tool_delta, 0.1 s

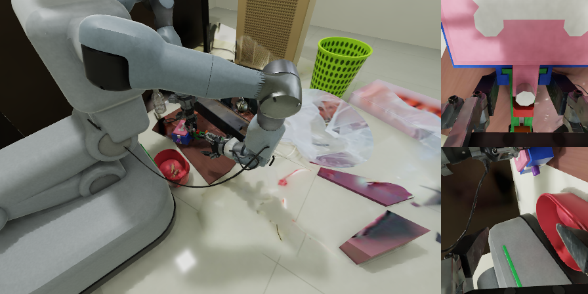R -99 704 666, -81 33 48, 20 93 -30, 79. L -152 828 865, 8 100 -3, 28 0 96, 48. Camera 893, 0 74 68, 100 0 0

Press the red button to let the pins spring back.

R499502499500500500501 L498502507500500501457
